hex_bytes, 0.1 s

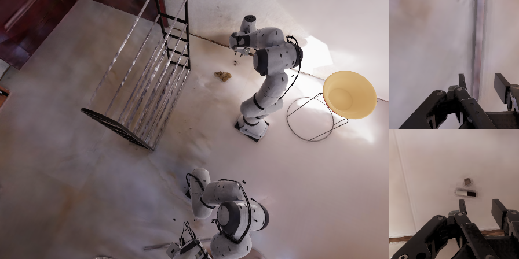R 332 1323 937, 0 100 -1, -90 0 43, 38. L -70 1382 -384, 0 100 1, 13 1 -99, 42. Camera 1468, 0 97 25, 100 0 0

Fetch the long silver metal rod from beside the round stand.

8008008008008008008F37FE80881080080080085A
